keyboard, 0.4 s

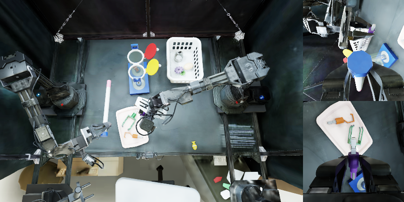R -45 856 197, -44 89 -8, -84 -39 37, 19. L -179 742 122, 84 31 45, -30 95 -11, 14. Camera 1021, 0 96 29, 100 0 0

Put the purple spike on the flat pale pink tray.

R> a8 f32 s12 i3 q8 l8 x19 L> a5 f33 s2 i7 q2 j3 x14
